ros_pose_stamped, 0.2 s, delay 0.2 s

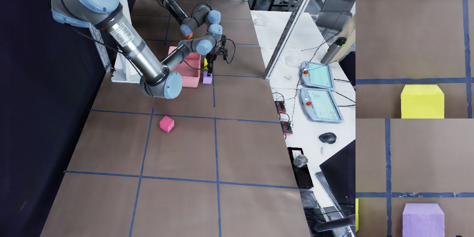R 556 -70 86, 0 0 -100, -2 -100 0, 78. L 556 80 85, 0 1 -100, -3 -100 -1, 78. Camera 412 -1133 1017, -4 58 -82, 100 7 0
right_pose: {position: {x: 0.5557, y: -0.0704, z: 0.0861}, orientation: {x: 1.000, y: -0.008, z: -0.002, w: 0.001}}
right_gripper: {position: 0.0780}
left_pose: {position: {x: 0.5563, y: 0.0802, z: 0.0849}, orientation: {x: -1.000, y: 0.013, z: 0.000, w: 0.003}}
left_gripper: {position: 0.0782}

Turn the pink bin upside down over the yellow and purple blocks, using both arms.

right_pose: {position: {x: 0.5561, y: -0.0707, z: 0.0864}, orientation: {x: 1.000, y: -0.008, z: -0.002, w: 0.000}}
right_gripper: {position: 0.0784}
left_pose: {position: {x: 0.5567, y: 0.0818, z: 0.0845}, orientation: {x: -1.000, y: 0.012, z: 0.000, w: 0.003}}
